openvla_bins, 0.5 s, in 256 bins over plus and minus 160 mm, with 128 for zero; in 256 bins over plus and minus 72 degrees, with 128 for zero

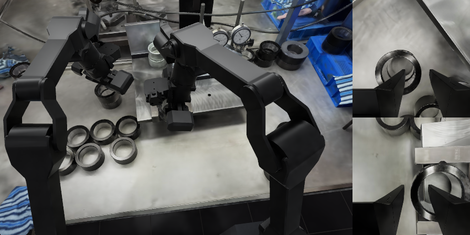R -13 -9 621, -21 57 79, -11 -82 57, 34. L -203 -99 705, 14 36 92, 87 40 -29, 34. Camera 632, -1 -54 -84

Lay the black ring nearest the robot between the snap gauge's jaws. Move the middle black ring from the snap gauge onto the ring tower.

139 113 87 128 128 128 102 138 129 85 128 128 128 99
